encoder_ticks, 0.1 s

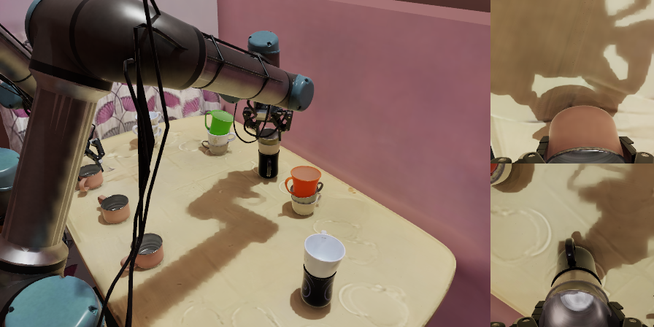R joints 104 -61 86 -131 -83 -25, 674 82 142, 25 18 -95, -64 77 -2, 62. L joints 124 -90 143 -122 -124 124, 220 379 33, 7 -62 -78, 99 11 0, 68. Camera 0 -677 655, 52 68 -52, 79 -61 0
3228,1356,3024,554,1102,1760,62,3456,1022,3670,660,640,3460,68

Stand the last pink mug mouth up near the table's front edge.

3228,1356,3025,551,1102,1760,86,3456,1022,3670,660,640,3460,88
